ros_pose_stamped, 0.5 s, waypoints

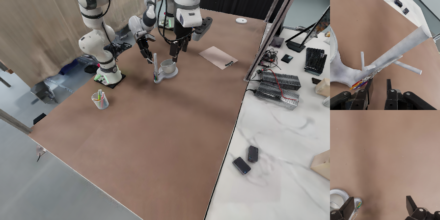R 613 -584 453, -7 1 -100, -4 -100 0, 88. L 273 -355 163, 68 -45 -58, -1 -79 61, 26. Camera 859 -1144 868, -30 51 -81, 87 49 -2
right_pose: {position: {x: 0.6134, y: -0.5837, z: 0.4533}, orientation: {x: -0.999, y: 0.021, z: 0.034, w: 0.003}}
right_gripper: {position: 0.0879}
left_pose: {position: {x: 0.2729, y: -0.3554, z: 0.1631}, orientation: {x: 0.882, y: 0.112, z: 0.345, w: 0.302}}
left_gripper: {position: 0.0260}

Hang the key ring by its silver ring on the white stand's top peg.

left_pose: {position: {x: 0.2104, y: -0.3124, z: 0.2264}, orientation: {x: 0.882, y: 0.111, z: 0.344, w: 0.302}}
left_gripper: {position: 0.0661}
